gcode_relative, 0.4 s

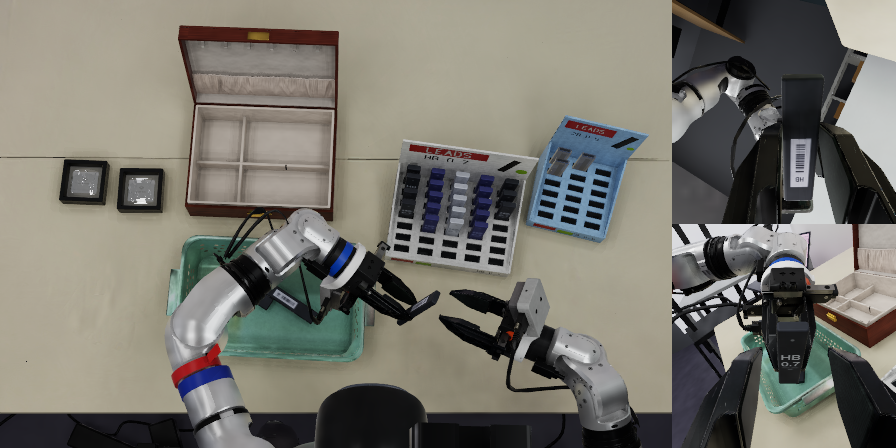R 225 -110 218, 39 92 -8, 84 -39 -38, 38. L 231 -54 178, -50 -81 -30, 85 -38 -37, 19. Camera 1 35 1367, 28 1 -96, 3 -100 0

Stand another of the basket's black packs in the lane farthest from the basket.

T1 G91 G1 X-1.2 Y0.3 Z0.4 A0.6 B0.4 C0.1 S37.9
T2 G91 G1 X-0.1 Y-0.3 Z-0.2 A0.0 B0.0 C0.0 S6.5
